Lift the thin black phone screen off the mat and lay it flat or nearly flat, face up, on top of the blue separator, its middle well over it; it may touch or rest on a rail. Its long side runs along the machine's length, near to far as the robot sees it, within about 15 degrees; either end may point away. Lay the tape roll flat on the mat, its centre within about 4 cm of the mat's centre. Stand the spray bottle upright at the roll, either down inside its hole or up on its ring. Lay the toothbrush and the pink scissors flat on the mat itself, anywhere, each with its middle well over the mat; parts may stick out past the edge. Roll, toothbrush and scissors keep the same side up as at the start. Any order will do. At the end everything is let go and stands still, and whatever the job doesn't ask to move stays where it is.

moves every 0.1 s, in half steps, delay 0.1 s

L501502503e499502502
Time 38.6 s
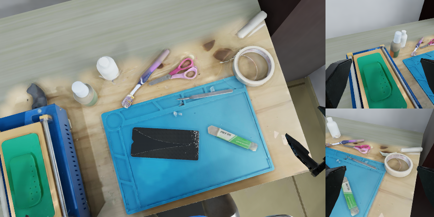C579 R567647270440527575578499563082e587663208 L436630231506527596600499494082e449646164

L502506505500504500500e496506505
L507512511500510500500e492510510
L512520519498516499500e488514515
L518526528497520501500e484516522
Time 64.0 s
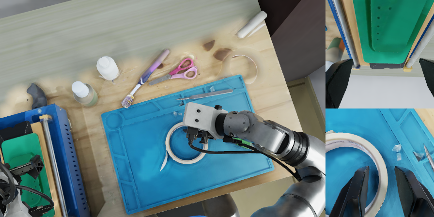C579 R513686275435575513518498598030e578657249 L431654250487591539406502465079e438624197

R498506495
R498506495
R499504497
hold
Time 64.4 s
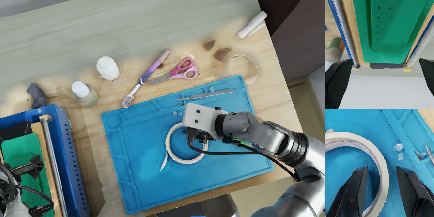C579 R513687275435575513518499598032e577658249 L431654250487591539406502465079e438624197

hold
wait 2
R507474498
R512448496
R513442524496496492515
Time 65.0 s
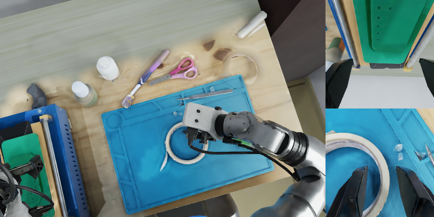C579 R513685274435575513519499598032e577657250 L431654250487591539406502465079e438624197

R513454552493494485515
R514476556490496481508
R518498562490498479516
R518506568490496479515
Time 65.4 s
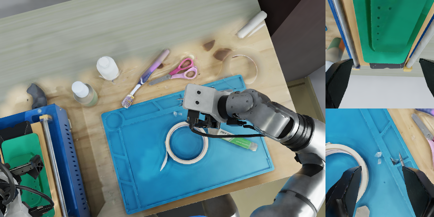C579 R514676282440580508514501599050e574647257 L431654250487591539406502465079e438624197

R519506575495498479508
R525506577496498477513
R525502573497496478513
R526498569499496478507
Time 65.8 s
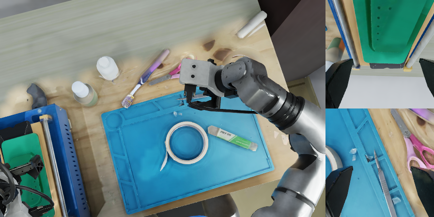C579 R516675294449586503511503599069e568640262 L431654250487591539406502465079e438624197

R523498549500498483500
R517502540503498486500
R512502536502498488500
R509500535504498489500
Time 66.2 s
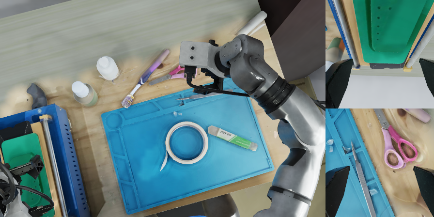C579 R518676302457591501508503600073e561637265 L431654250487591539406502465079e438624197

R510498531503498491500
R507498526503498491500
R504496523505498493500
R505496521505500493500
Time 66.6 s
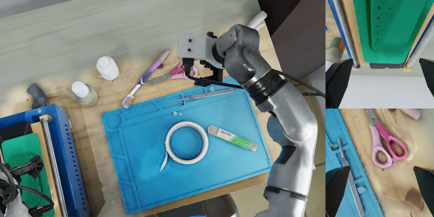C579 R519677307462593501507502600073e556636267 L431654250487591539406502465079e438624197

R504496518504498495500
R504494518504498495500
R505494517
R504492512
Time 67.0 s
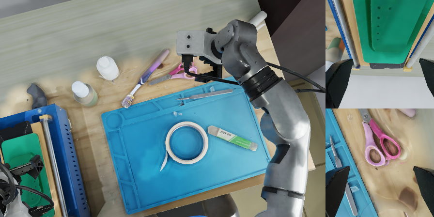C579 R520678309465594501506501600073e553636267 L431654250487591539406502465079e438624197

R502492507
R498490506
R499490504
R499490504
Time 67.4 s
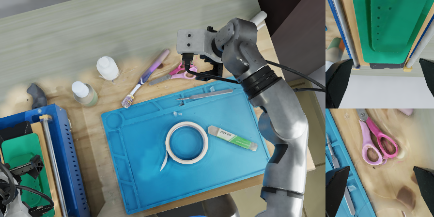C579 R520677310465594501506501600073e552636267 L431654250487591539406502465079e438624197

R501494503
R501496503
hold
hold
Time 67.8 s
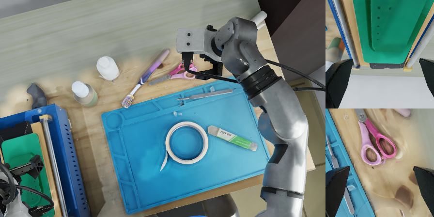C579 R520677310466594502506500600073e552636267 L431654250487591539406502465079e438624197

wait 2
R488524498
R476550496
R474562495
R476556496
R484538498
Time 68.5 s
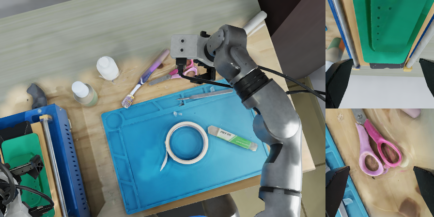C579 R517684310467594503506499600073e550639268 L431654250487591539406502465079e438624197

R490528498
R492516497
R493512495
R493508495497500501460
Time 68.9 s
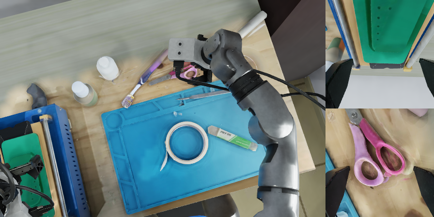C579 R516688310467594503507499600073e549641267 L431654250487591539406502465079e438624197

R493506495497500501460
R495506496497500501460
R496506494497500501460
R497506497497500501460
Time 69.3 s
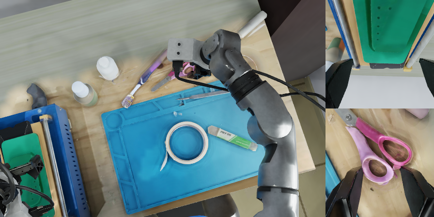C579 R516689310467594503507499600037e549641267 L431654250487591539406502465079e438624197

R497504497497500501468
R499504497497500501468
R499504497498500499468
R499490497
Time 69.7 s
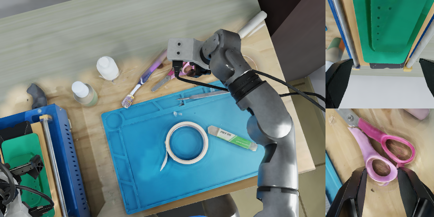C579 R515689310466594503507500600033e549641267 L431654250487591539406502465079e438624197

R499474497
R498448487
R501422479
R502440484
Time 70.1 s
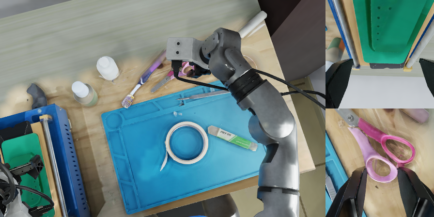C579 R515684309467594502507501600033e549640268 L431654250487591539406502465079e438624197

R495470490
R496486501
R499486504
R499486504
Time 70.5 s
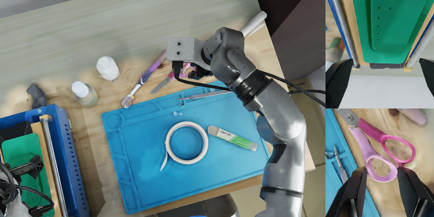C579 R515680306467594501507501600033e552637267 L431654250487591539406502465079e438624197

R498486506
R499490504
R501494504
R501496503
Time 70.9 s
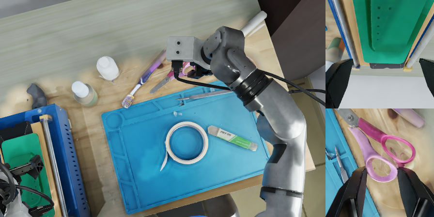C579 R515679307467594502507501600033e552636267 L431654250487591539406502465079e438624197

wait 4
R480502478500486500490
R461502454500474500490
R459504449500472500490
R457510444500470500490
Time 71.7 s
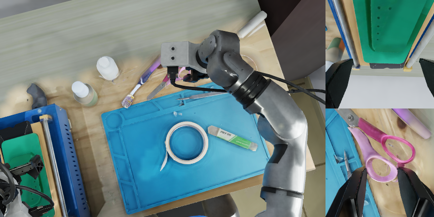C579 R511678303466594500497499600033e552636267 L431654250487591539406502465079e438624197

R456512439498468499490
R460512445497472501490
R457510442497470501490
R456508439498468499490
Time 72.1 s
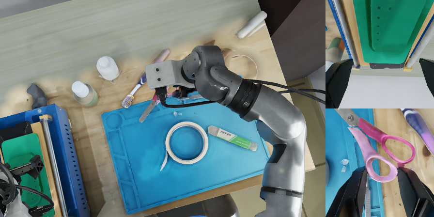C579 R504679294467594494479499598033e552637267 L431654250487591539406502465079e438624197

R457506442498470499490
R467514456498476499490
R474522465498482499490
R477526470498486499490
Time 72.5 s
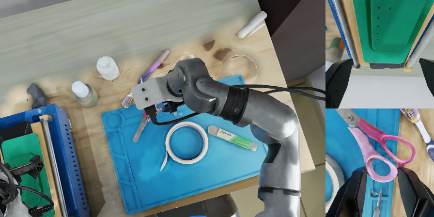C579 R497680285468594488464499593033e549638268 L431654250487591539406502465079e438624197

R484526475498488499490
R487522478498490499490
R489518483499492497490
R494518487
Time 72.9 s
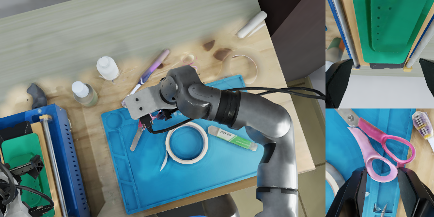C579 R494683281469594485458500591033e547640268 L431654250487591539406502465079e438624197

R498520493
R501520498
R499522496
R499520497
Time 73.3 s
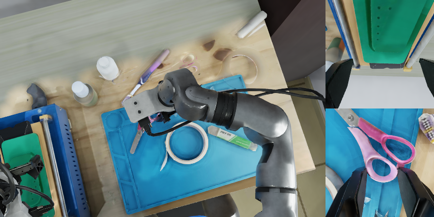C579 R494685281469594485457500590033e547641268 L431654250487591539406502465079e438624197

R499514497500498500540
R499510497500498500540
R499508496500500500534
R501508496498500499515
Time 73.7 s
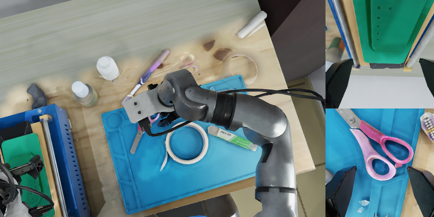C579 R493686281469594485456500590064e547642268 L431654250487591539406502465079e438624197

R502508494
R501504498
hold
hold
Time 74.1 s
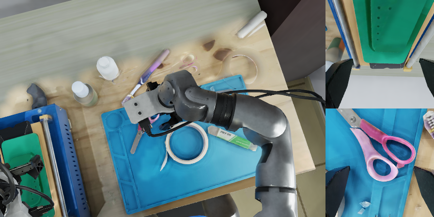C579 R494687280469594485456500590073e547642268 L431654250487591539406502465079e438624197

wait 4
R502474501
R506446502
R505438517511492498489
R504446525518484496489
R501468543526476493482
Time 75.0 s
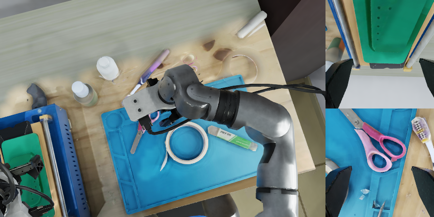C579 R494679282470595487453498588066e546638268 L431654250487591539406502465079e438624197

R504484559529476491487
R502490565529476491482
R501488562528474493488
R501488543519484494494
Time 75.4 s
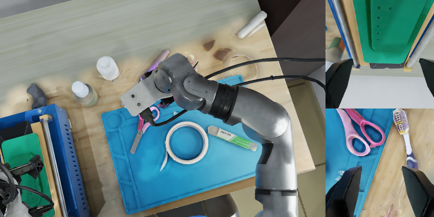C579 R494676290476597498440487579043e544634268 L431654250487591539406502465079e438624197

R501488539517486495493
R497488537517486495493
R498488540517486495500e484480496
R500490530514490497500e488480498
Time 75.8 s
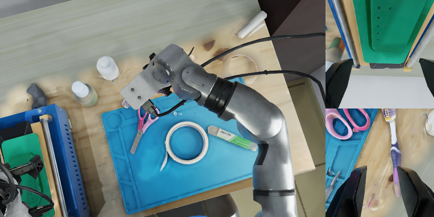C579 R493675297478597505432481570034e541633268 L431654250487591539406502465079e438624197

R501498522510492497500
R496504516507492498500
R496502518509492499500
R498502518511494498500
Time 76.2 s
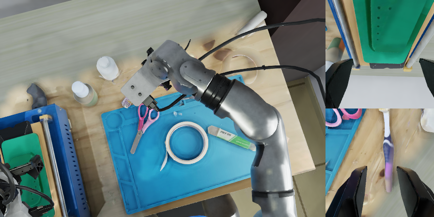C579 R493675300479597509427478565034e539632267 L431654250487591539406502465079e438624197

R500502517510494497500
R500502517510494497500
R500502517509494499500
R500502511507496498500
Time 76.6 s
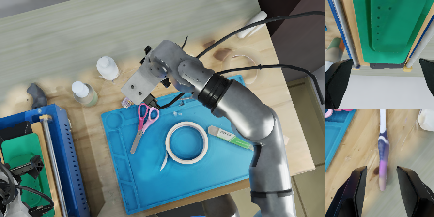C579 R492676303480597514424476560034e538632267 L431654250487591539406502465079e438624197

R502500507
R502500505
R503498503
R501498503
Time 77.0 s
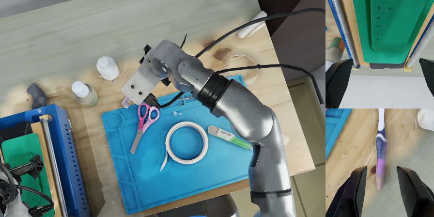C579 R492676303480597515423475559034e538632267 L431654250487591539406502465079e438624197

R503498503
R503498503
hold
hold
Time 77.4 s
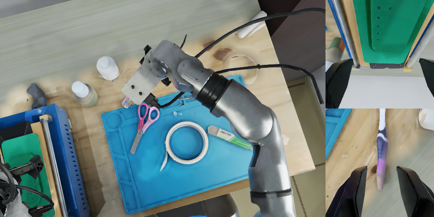C579 R492676303480597515423475558034e538632267 L431654250487591539406502465079e438624197

hold
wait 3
R492528504499506502500
R486554508499510502500
R488566509498510499500
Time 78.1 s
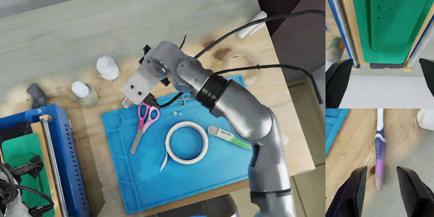C579 R491678304479597516424474559034e537633267 L431654250487591539406502465079e438624197

R497560509
R501542509
R501530504
R499520502
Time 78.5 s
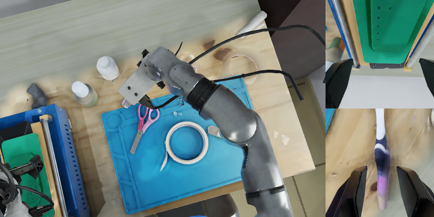C579 R490687305480597516427474563034e533638266 L431654250487591539406502465079e438624197

R500516500
R503512499499498497466
R503512497499498497466
R502510494499498497481
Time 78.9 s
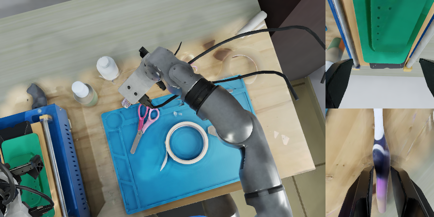C579 R489688306480596517427474563018e532639266 L431654250487591539406502465079e438624197

R501510496499498497484
R503510497499500497484
R503508497499500497484
R504492495
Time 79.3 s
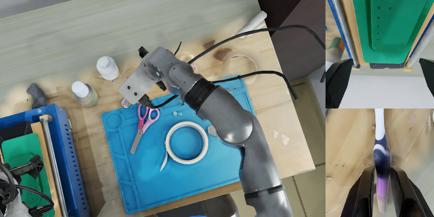C579 R489688306480596517426473562017e532639266 L431654250487591539406502465079e438624197

R503476497
R507448488
R509424480
R503444480
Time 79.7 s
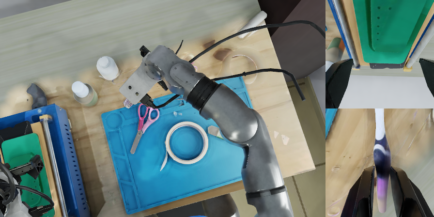C579 R492683305482597517426476562017e534637266 L431654250487591539406502465079e438624197

R494474483
R490490492
R492488499
R493488502
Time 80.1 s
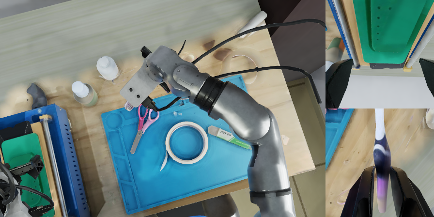C579 R492680302483597516425476562017e537633267 L431654250487591539406502465079e438624197

R493488502
R494492500
R496496499
hold
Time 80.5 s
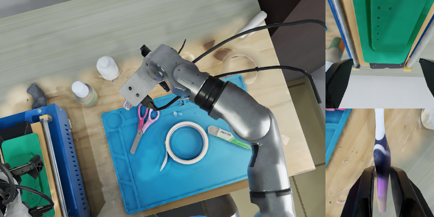C579 R492678303481597516426475562017e537633267 L431654250487591539406502465079e438624197

hold
hold
hold
hold
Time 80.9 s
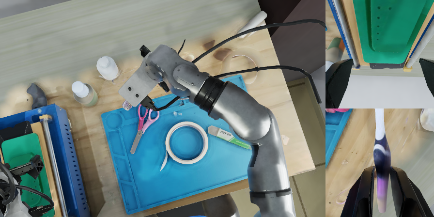C579 R491678302481597516426475562017e537633267 L431654250487591539406502465079e438624197

hold
R493500472500494500490
R485500443499488497490
R476502421499484497490
R480506416499484497490
R492508416499484497490
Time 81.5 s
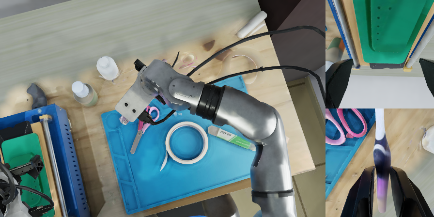C579 R489678293481597514421476557017e539632267 L431654250487591539406502465079e438624197

R497510416498484499490
R497508444498490499490
R500506442500490500490
R502506435500488500490
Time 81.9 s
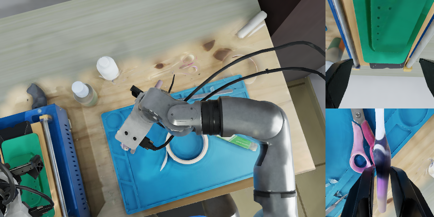C579 R488679281481597512417477551017e541631267 L431654250487591539406502465079e438624197

R503506416499484502490
R501502445499490502490
R503500446499490502490
R502498435499488502490
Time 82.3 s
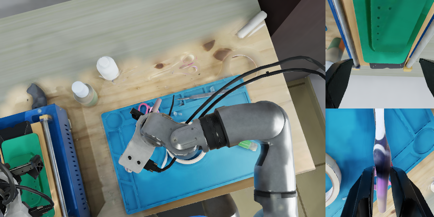C579 R489680269479597511413477544017e542631267 L431654250487591539406502465079e438624197

R502498420499486502490
R500500442499490502490
R499510455499492502490e483520500
R499518461499494502490
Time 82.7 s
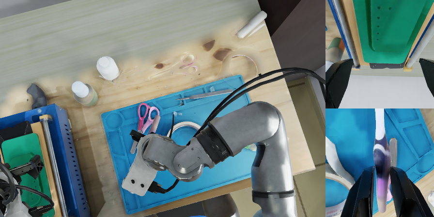C579 R489680258478597509411476538017e539631267 L431654250487591539406502465079e438624197

R497520461501492503490
R498514470
R499516474499496502490
R501516479
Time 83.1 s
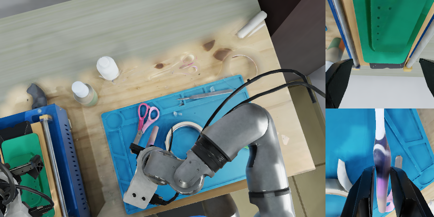C579 R489682252477597509409475534017e536634267 L431654250487591539406502465079e438624197

R501512485
R499514491
R499516496
R499520496
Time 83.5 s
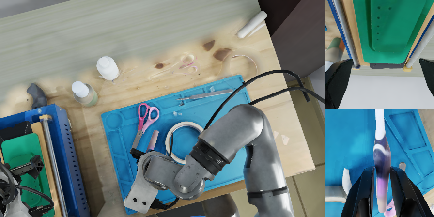C579 R489683250477597509409475534017e535635266 L431654250487591539406502465079e438624197

R499520497
R499518497
R499514497499498502515
R499510496499498502515
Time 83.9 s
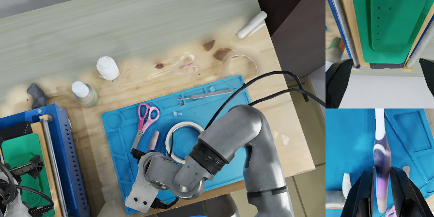C579 R489685250477597509409475534018e534637267 L431654250487591539406502465079e438624197

R499506496500498500512
R499506496
R499506496
R499504496
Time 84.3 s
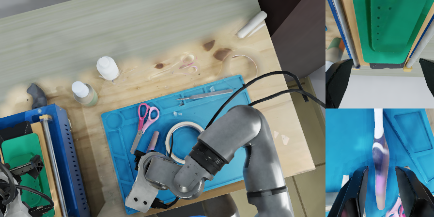C579 R489686250476597509409475533031e534637266 L431654250487591539406502465079e438624197

R501504498
hold
hold
hold
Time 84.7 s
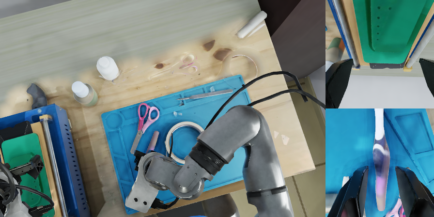C579 R489686250477597509409475533031e534637266 L431654250487591539406502465079e438624197

hold
R503472499
R505446498
R498434506490512509500
R492442516479524518500
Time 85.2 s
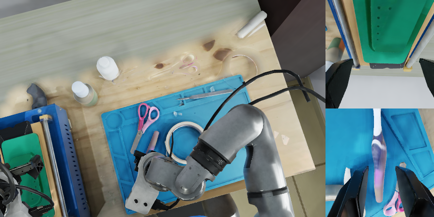C579 R489681250476597509409475533031e535635267 L431654250487591539406502465079e438624197

R481456529475530523507
R473462539474532525507
R469468544474530525508
R470468548474532525505
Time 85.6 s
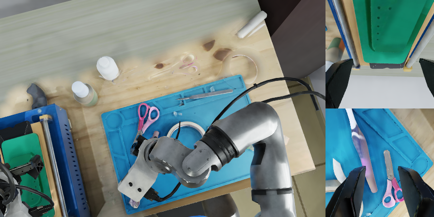C579 R487675255466594500420471553038e541636268 L431654250487591539406502465079e438624197

R471466549476532525506
R471464549476532525500
R473464550475532527506
R473462550475532527500
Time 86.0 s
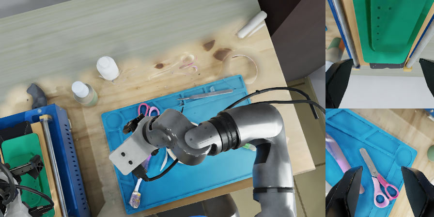C579 R482670264453588494437471572045e544640268 L431654250487591539406502465079e438624197

R474460548475530527506
R474460548475530527500
R474460548475530527506
R475458546475532527500
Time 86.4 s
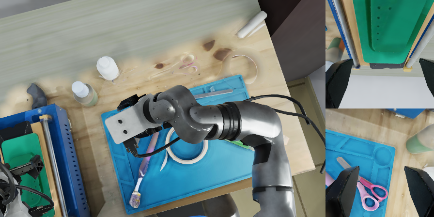C579 R478665273439579493458475587053e544643267 L431654250487591539406502465079e438624197

R477458547475532527500
R477460547474532525500
R485472531483520517500
R486474527486518516500
